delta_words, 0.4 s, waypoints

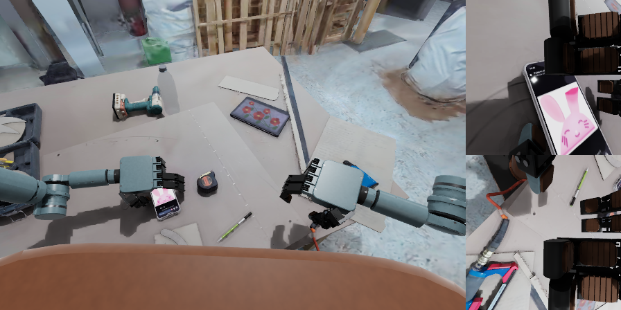R 204 544 258, 2 100 2, 62 0 -79, 58, tips -74 -68 112, -85 -135 118, -64 -150 116, -14 -81 61, 5 -92 52. L -223 668 357, -9 98 18, 85 -2 53, 94, tips -75 62 115, -96 169 113, -72 181 110, -12 82 61, 8 92 53. Base. Camera 687, 2 79 61, 100 -3 0

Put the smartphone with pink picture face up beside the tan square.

R right 0 tipaway 0 open 2t500500500i500501500m500501500r500500501l500500501 L right 2 up 17 near 2 tipaway 0 open 4t500500500i500499500m500499500r500500500l500500500 B500500500
